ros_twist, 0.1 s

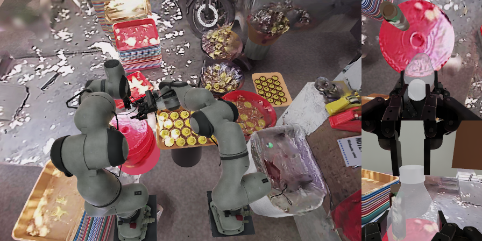R 549 275 624, -17 97 -17, 98 17 4, 73. L 548 268 705, 5 1 -100, 98 17 5, 30. Camera -170 4 1715, 51 -3 -86, -7 -100 0

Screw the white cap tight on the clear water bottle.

right_twist: {linear: {x: 0.000, y: 0.000, z: 0.000}, angular: {x: 0.00, y: 0.00, z: 0.00}}
right_gripper: {position: 0.033}
left_twist: {linear: {x: 0.000, y: 0.000, z: -0.022}, angular: {x: 0.00, y: 0.00, z: 0.00}}
left_gripper: {position: 0.000}
